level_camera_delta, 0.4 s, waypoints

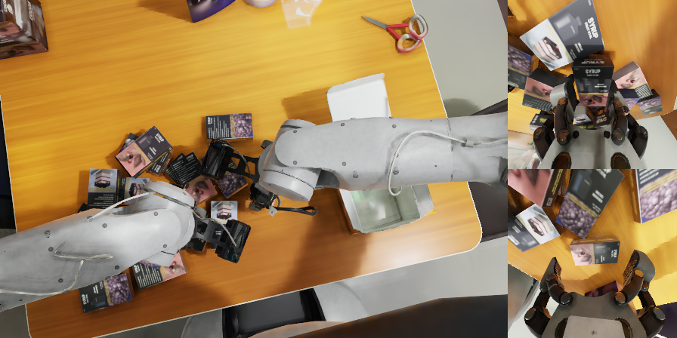R 18 837 130, -17 98 5, 34 2 94, 118. L -132 839 31, 0 100 0, -35 0 -94, 55. Camera 881, 0 98 18, 100 0 0

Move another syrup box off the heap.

R467482500496518497488 L491424496500500500486
